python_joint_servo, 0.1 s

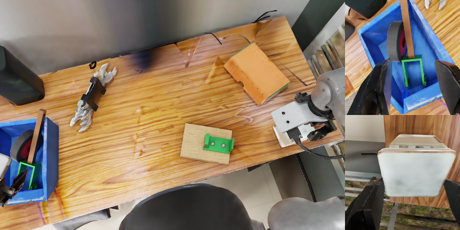R joints -53 -105 67 -13 14 9 67, 181 -320 82, -11 -7 -99, 99 2 -11, 63. L joints -90 126 -97 -19 -60 20 -30, 247 305 128, 61 -20 -77, -58 -78 -25, 46. Camera 87 15 698, 30 -8 -95, -27 -96 0
right.servo_j([-0.923, -1.833, 1.172, -0.230, 0.241, 0.162, 1.171])
right.gripper.move(0.063)
left.servo_j([-1.578, 2.200, -1.692, -0.335, -1.043, 0.349, -0.524])
left.gripper.move(0.046)

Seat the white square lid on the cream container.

right.servo_j([-0.914, -1.817, 1.180, -0.222, 0.232, 0.162, 1.164])
right.gripper.move(0.056)
